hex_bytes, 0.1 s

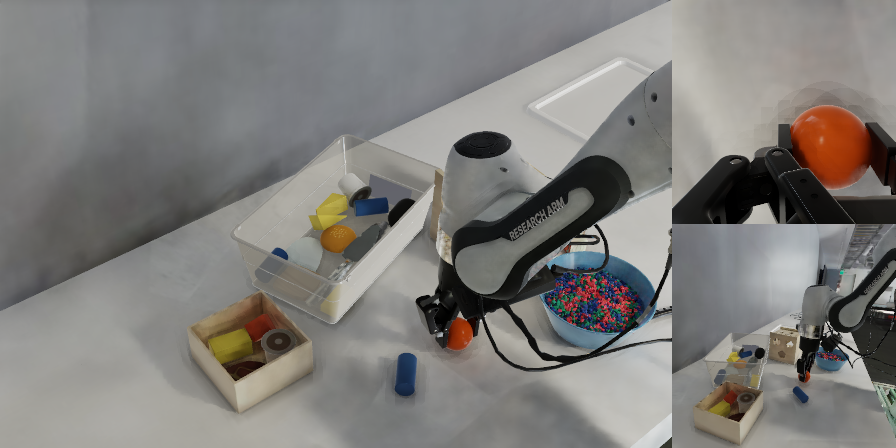R 180 964 886, 0 100 1, -90 0 -43, 49. Camera 993, 0 65 76, 100 0 0

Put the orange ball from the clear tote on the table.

800800800800800800E7D
